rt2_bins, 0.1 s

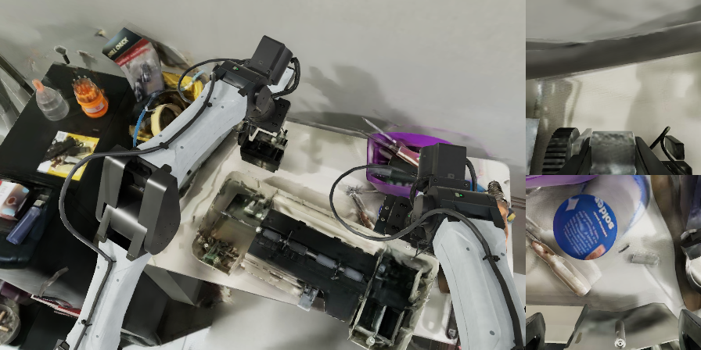R 362 -225 123, 27 -9 -96, -18 -98 4, 85. L 556 87 89, 43 -6 -90, -17 -99 -1, 25. Camera 57 -33 816, 44 12 -89, 25 -97 0

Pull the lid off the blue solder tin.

0 131 129 124 127 129 128 32 128 128 123 127 128 128 255
